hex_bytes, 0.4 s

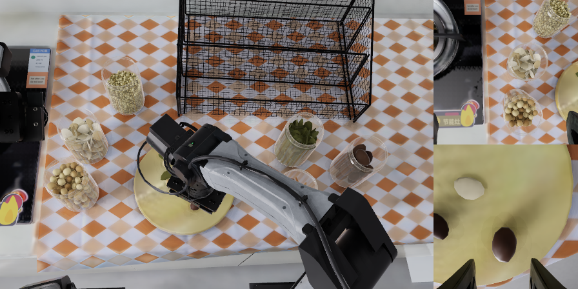R 20 802 208, 0 100 -1, 89 -1 -47, 43. L -273 579 268, 0 90 44, 100 -2 3, 98. Camera 878, 7 93 37, 100 -7 0

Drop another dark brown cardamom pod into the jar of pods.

7FD8068028008008008F5800800800800800800000
